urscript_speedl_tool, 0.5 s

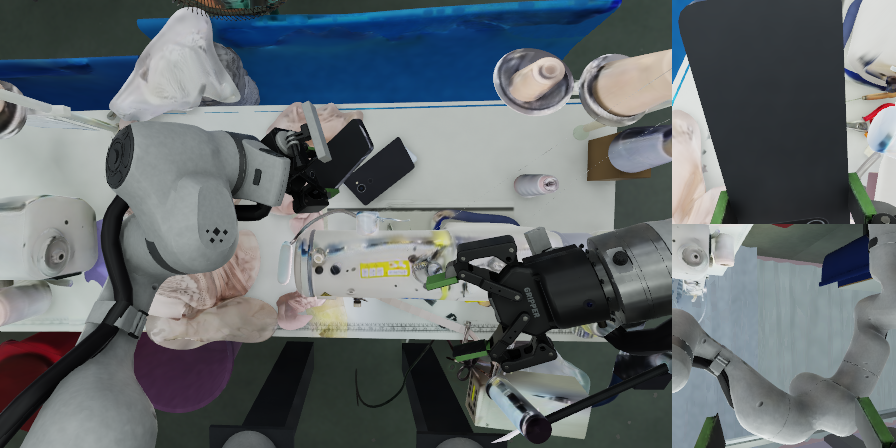R 91 454 -136, -89 30 -34, 40 12 -91, 88. L -63 684 51, 56 83 1, 39 -26 -88, 76. Camera 909, -6 100 -6, 100 6 0

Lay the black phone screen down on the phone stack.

speedl(in_tool([0.064, 0.055, -0.119, -0.07, 0.19, -0.13]), a=5) # right
rq_move(0) # right
speedl(in_tool([0.015, -0.031, 0.127, 0.20, -0.64, -0.18]), a=5) # left
rq_move(152) # left
